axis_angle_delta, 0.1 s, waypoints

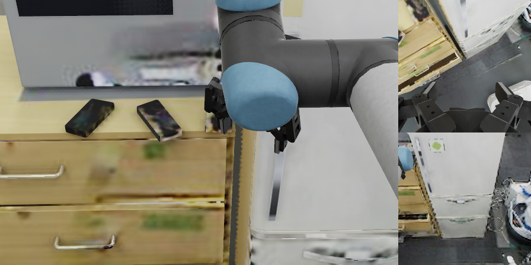R 511 167 223, 28 -7 -96, -41 -91 -6, 85. Camera -183 194 737, 80 6 -59, 8 -100 0

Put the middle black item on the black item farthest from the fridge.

position: 7.6 7.3 -3.3; rotation: -0.26 -0.59 0.76 13.2
